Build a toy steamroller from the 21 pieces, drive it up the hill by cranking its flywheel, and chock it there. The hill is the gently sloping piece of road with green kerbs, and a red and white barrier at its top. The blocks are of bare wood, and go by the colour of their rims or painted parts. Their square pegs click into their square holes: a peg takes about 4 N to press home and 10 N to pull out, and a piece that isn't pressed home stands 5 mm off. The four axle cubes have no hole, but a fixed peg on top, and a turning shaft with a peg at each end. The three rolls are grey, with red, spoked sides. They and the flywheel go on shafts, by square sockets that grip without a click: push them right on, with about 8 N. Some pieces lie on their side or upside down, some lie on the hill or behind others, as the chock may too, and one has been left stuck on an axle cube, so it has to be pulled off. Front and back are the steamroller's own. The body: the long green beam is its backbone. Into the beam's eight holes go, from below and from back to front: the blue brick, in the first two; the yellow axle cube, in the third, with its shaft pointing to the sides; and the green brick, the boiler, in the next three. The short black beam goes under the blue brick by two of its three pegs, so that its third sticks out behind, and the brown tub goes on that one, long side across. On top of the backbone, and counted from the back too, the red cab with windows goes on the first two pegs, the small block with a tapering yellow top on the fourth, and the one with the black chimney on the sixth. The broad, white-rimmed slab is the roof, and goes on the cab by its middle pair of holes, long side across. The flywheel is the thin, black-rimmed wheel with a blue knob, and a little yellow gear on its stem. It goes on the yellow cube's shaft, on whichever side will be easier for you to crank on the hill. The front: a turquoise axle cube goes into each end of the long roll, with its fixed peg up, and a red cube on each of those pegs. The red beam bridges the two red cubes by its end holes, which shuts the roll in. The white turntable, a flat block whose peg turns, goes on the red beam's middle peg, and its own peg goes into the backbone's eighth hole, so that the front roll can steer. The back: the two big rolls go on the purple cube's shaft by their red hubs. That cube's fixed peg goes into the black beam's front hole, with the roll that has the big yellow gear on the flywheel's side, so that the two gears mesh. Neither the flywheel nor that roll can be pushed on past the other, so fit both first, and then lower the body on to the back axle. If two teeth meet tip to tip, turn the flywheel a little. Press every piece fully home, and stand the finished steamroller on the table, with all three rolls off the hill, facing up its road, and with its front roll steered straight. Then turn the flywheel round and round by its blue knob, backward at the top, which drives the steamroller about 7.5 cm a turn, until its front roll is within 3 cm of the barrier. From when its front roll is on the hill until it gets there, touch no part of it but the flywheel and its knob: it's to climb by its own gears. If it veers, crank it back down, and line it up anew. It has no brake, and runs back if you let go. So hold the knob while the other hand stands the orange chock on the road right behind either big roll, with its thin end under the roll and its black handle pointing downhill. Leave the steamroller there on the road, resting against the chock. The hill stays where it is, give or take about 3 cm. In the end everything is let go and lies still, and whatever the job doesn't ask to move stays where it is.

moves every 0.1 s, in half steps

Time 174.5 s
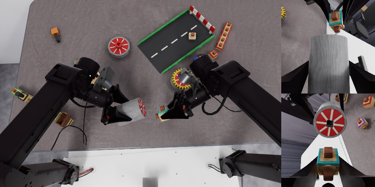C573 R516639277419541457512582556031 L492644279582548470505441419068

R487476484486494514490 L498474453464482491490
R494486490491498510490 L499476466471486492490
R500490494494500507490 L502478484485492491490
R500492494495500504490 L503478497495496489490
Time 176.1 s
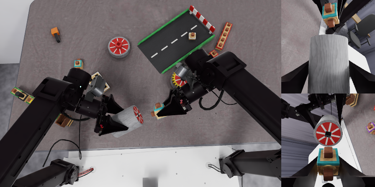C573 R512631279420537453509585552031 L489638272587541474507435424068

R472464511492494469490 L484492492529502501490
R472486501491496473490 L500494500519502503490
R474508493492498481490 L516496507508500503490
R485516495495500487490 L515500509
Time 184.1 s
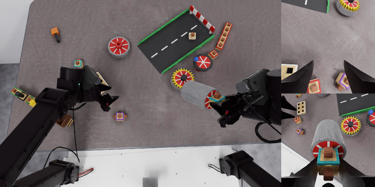C573 R554624287455581538584523549031 L473666306563572530563475427055

R580510565534546478490 L438532586520454513500
R574506565533544480490 L434524581522452513500
R568502561531540481490 L430520578522450511500
R553498552526532485490 L424512574523448508500
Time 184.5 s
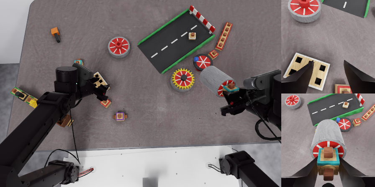C573 R566627296476577559595506531031 L461672319544572554584489447055

R543494543521528489490 L420506569525448507500
R527492528515518494490 L417500562526446505500
R516492517510510498490 L415496556528446504500
R509492511506508500490 L413490551530446501500
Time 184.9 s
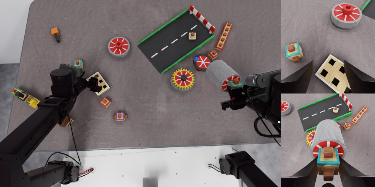C573 R570627299482574565597502525031 L446674329519564574597499476055

R508492510506506498490 L410488545530446501500
R508492510506506498490 L417494540530450499500
R508492510506506498490 L426500536527456498500
R506494509504504498490 L456514535518474497500
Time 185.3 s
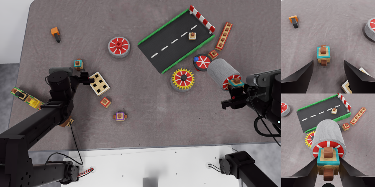C573 R570627300484573566597501523031 L432676335496553584600502504055

R504496505 L481524534512488497500
R503498503 L496514521507496497500
L496496512507498497500
L497488508507498497500
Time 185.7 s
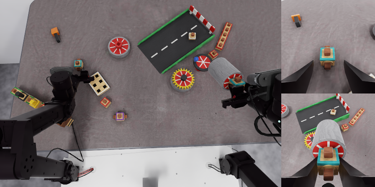C573 R570626300484573567597500523031 L430680338494552586600501506055

L498492505
L500494504
L500494504
L502496504
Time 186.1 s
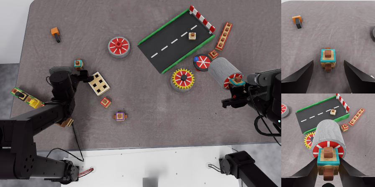C573 R571626300484573567597500522031 L430679338494550586600500507055

hold
hold
hold
L498512512
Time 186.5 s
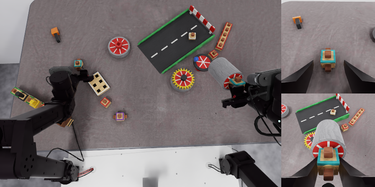C573 R571626300484573567597500522031 L430679339494550586600500507055

L498522520501500502500
L497522519
L496514517
L495512515
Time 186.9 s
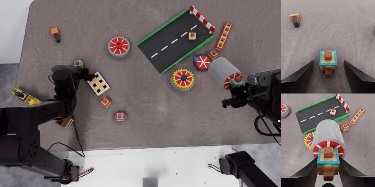C573 R571626300484573567597500522031 L430683342494550586600500507055

L497514514
L498512512
L500510511
L500506506
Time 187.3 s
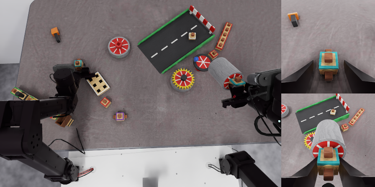C573 R571626300484573567597500522031 L430685344494550587600500507055

L500508506
L499510509
L498508505
hold
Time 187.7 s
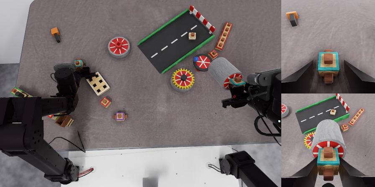C573 R571626300484573567597500522031 L429687345494550587600500507055

hold
L500502500499502503460
L500502500499502503460
L500502500498502501460
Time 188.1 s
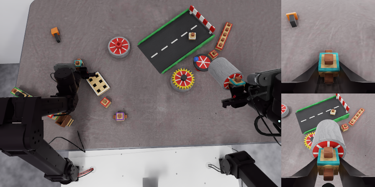C573 R571626300484573567597500522031 L429687346494549587600500507031

L499502498498500501470
L499502498500500500470
L499502498500500500470
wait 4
R478512500496486502490 L501470502
R459522499493472503490 L500438504
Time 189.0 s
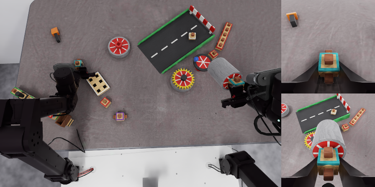C573 R569628300482574565597501526031 L429684345494550586600501506031

R434532497488456507490 L522432491493516503490
R420536494487444510490 L545448473481532506490
R412534486488440513490 L563482453472546505490
R413532482489438515490 L569494446474550504490
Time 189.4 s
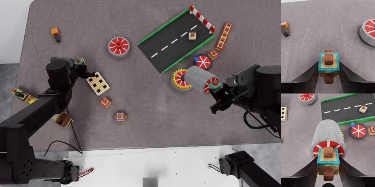C573 R555634299458577549583510555031 L436675340509559581599503487031

R414526474490438519490 L570502439475552502490
R416524469489436522490 L570496437478552500490
R418516462491436525490 L567492432482552499490
R418512458493438531490 L568490427483552496490
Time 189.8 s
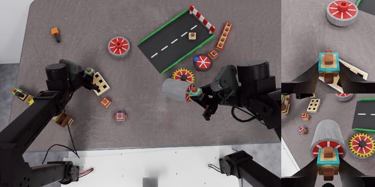C573 R541639294435572524555523580031 L448675328533569565590498456031

R420506452495438536490 L566484424485550491490
R423500449494440539490 L563480421487550488490
R428492445494442543490 L560474419488548487490
R432486444494444548490 L559468416490548485490
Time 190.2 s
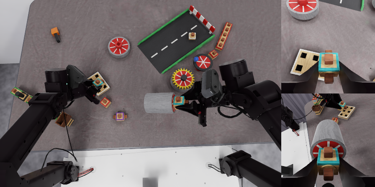C573 R527640287417556495517533593031 L458672314554571546573488433031

R435484446494450548490 L558462414492546481490
R439482451495458545490 L555458413494544479490
R451484464496474532490 L551452412495542476490
R460486475496488517490 L548446411494540474490
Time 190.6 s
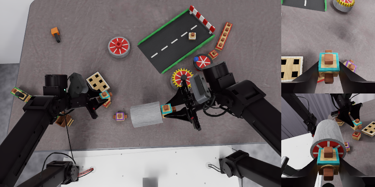C573 R517639280410538477490534594031 L467665298572565526551477417031

R477490486495496509490 L546438410494538470490
R492492490493498505490 L544434411495536467490
R499496492493498503490 L540430413497532467490
R501496491493498503490 L539424415499530466490
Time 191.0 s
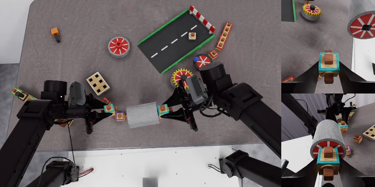C573 R515639280410536477489534594031 L474654283586550509528468410031

R501496491494498502490 L536426425499524466490
R501496491494498502490 L535428432497520467490
R501496491494496502490 L530452458498512479490
R499498492 L527474481497506488490
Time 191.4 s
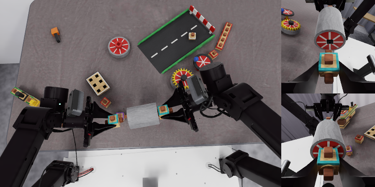C573 R515638279410535475488536593031 L480644273593537500513465407031

R498500496 L516488496
L506490500
L503492497
L502492495
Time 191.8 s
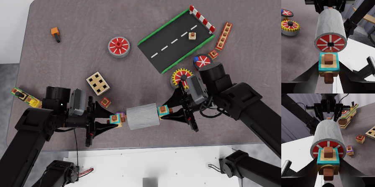C573 R515638279410534475488537592031 L481644273593536500513465407031

L502492495
L502492495
L503492497
L501496497
hold
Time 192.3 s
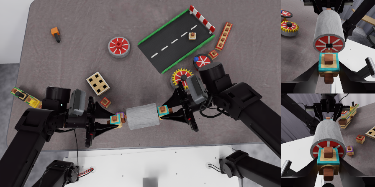C573 R515638279410534474488536592031 L481643273594535499512464408031

hold
hold
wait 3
L507498501
L512496504
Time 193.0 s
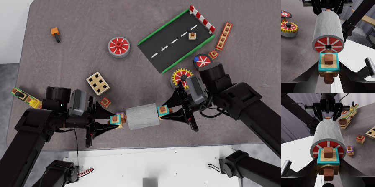C573 R515638279410534474488536592031 L482642273594535498512464407031

L515498505499498498490
L509502505
L506504504
L505504502
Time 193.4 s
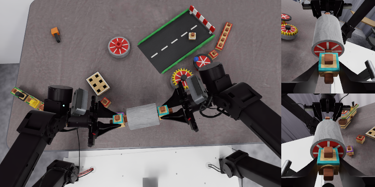C573 R515638279410534474488536592031 L484642273594533499511464407031

L505506502
L506506504
L504506505
L506504504
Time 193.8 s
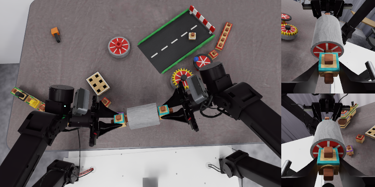C573 R516638279410534475488537592031 L485642273594533499512463408031

L505504502
L503504503
L503504501
L503504501
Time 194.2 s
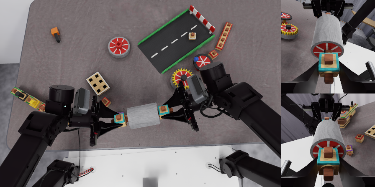C573 R516639280410535475489537592031 L485642274594534499513463408031

L503504501
R499496498
R499496498
R498496496
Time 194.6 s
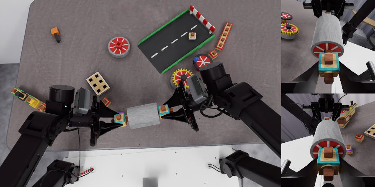C573 R516639280410535475489537592031 L485642274594534500513463408031

R498496496
R499496498
R497496499
R497494499
R498494496
R499494498 L497500499
R499496498 L495500498
R499496498 L488502498
R500496500 L485502500
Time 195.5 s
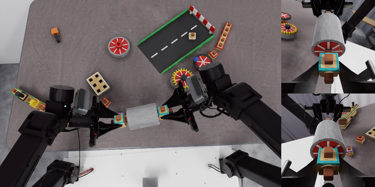C573 R515638279410534474487536592031 L484643273594534499512464408031

L487502499
R503506503 L492500497
R503506503 L497500499
R503506501 L498498501
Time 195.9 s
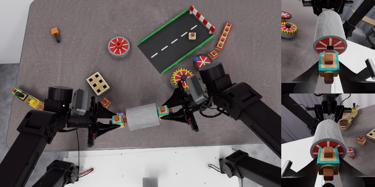C573 R515638279409533474486536592031 L483643273594534499512464408031

R503506501
R501504502
hold
hold
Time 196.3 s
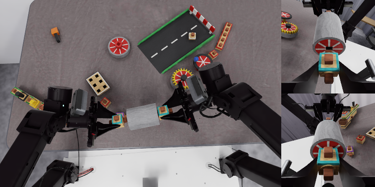C573 R515638279410534474487536592031 L483643273594534499512464408031

hold
hold
L504500498
L508502499504498498490
L507502501
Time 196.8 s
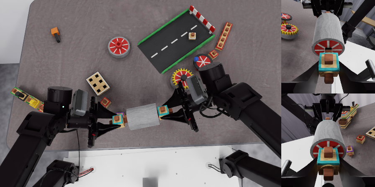C573 R515638279410534474488536592031 L483642273594533500512465407031

L506502504
L506504504
L506506504
L506506504
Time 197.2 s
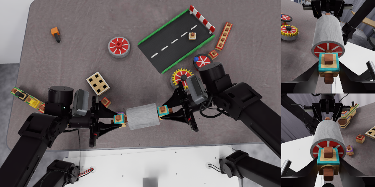C573 R515638279410535475488536592031 L485642273595533500512465407031

L507504501
L504504500
L504502500
L504502498
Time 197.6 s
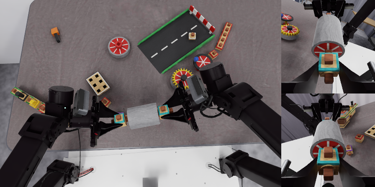C573 R516639279410535475489536592031 L485642274594533501513465407031

L504502498
L504502498
R499496498
R499496498
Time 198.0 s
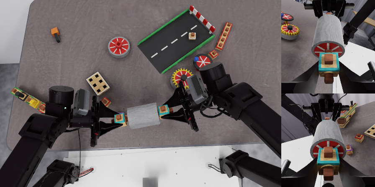C573 R516639280410535475489537592031 L485643274594534501514465407031

R499496498
R497496499
R497496499
R497496499
R497496499
R497496499
R497496499 L499500498
R497496499 L495500498
R497496499 L490502496
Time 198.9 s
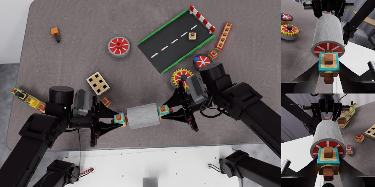C573 R515638279410535475488536593031 L485643273594533501513465407031

R499496498 L485502495
L486502497
R504506500 L491502499
R504506500
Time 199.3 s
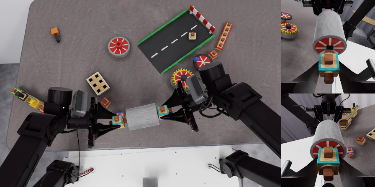C573 R515638279409533474487536592031 L483643273594533500512465407031

R503504501
R503504501
hold
hold
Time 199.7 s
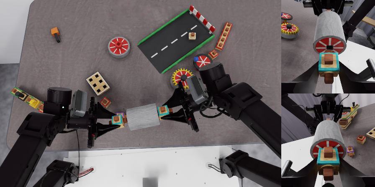C573 R515638279410534474487537592031 L483643273594533500512465407031

hold
hold
hold
hold
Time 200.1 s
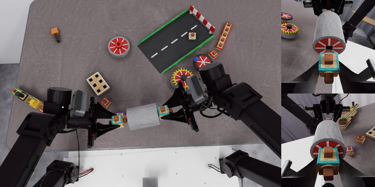C573 R515638279410534474488537592031 L483643273594533500513465407031

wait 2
L506500500502500499490
L511502500504498500490
L512502502
L508504503
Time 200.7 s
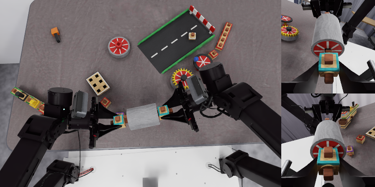C573 R515638279410534474488536592031 L484642273595532501512467406031

L506506504
L504506505
L504506505
L506506504
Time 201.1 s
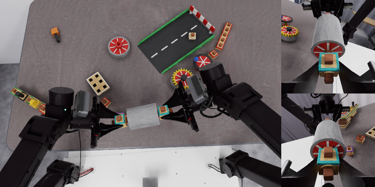C573 R515638279410534474488537592031 L485643273594533501513467407031

L503506503
L502504504
L501504502
L501504502
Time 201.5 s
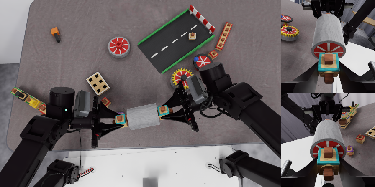C573 R515638279410534474488537592031 L486643273594533501513467407031

L501504502
L499504503
L499504503
hold
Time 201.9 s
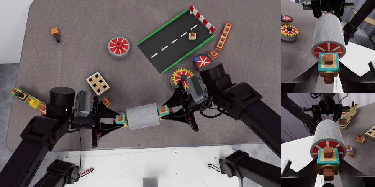C573 R515638279410534475488537592031 L486643273594533502513467407031

R497496499 L504498500500500500490
R495494498501498502490 L512492502502502499490
R494492496502498504490 L515488500504504498490
R491488493501494508490 L519482499504506494490
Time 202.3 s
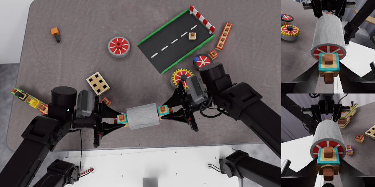C573 R515639279410535475488536593031 L487643274594534502514467407031

R491486495501494508490 L513484499504506494490
R493486492501494508490 L510484498504506494490
R489482489502492510490 L509482496506508493490
R489482489502492510490 L509482496506508493490
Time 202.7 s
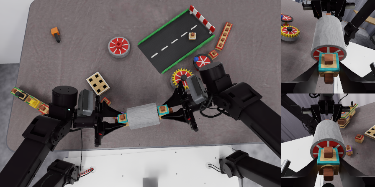C573 R515639279410535475489536593031 L488643274594534502514467407031

R489482489502492510490 L509482496506508493490
R493488492500496506490 L507486495504504494490
R496492495500498504490 L505492496500502496490
R498492496 L503494497
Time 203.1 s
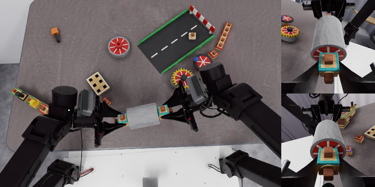C573 R515639279410535476489535593031 L488643274594534502514468406031

R499496498499498503490 L503496497499502498490
R501498497498500501490 L501498497
R501496497
hold
R499496498
R499496498
R499496498
L501496497
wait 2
R504502500503498503490 L509500501503500501490
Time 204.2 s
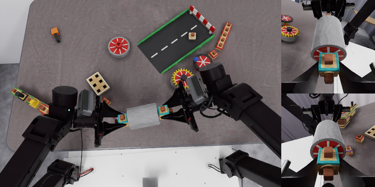C573 R516639279410535475489536593031 L488643274594534502514467407031

R510506503506498504490 L516502502506498504490
R519514503512496508490 L525504503512494508490
R524516505517494510490 L529506503515492509490
R526522507520492513490 L535512505517492510490
